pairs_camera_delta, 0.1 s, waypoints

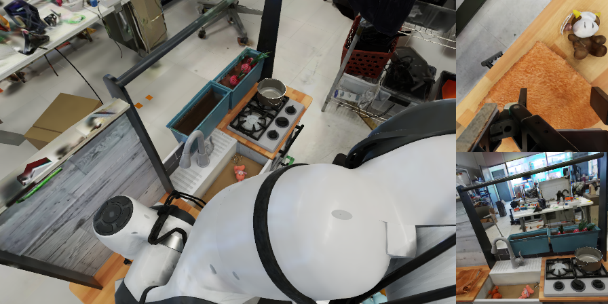R -174 294 692, 4 57 82, -98 17 -8, 70. Camera 841, 0 -54 -84

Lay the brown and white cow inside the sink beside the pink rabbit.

position x=-23 y=+23 z=-18 rotation rx=+0.4 ry=+0.0 rz=+0.0 grip=-1
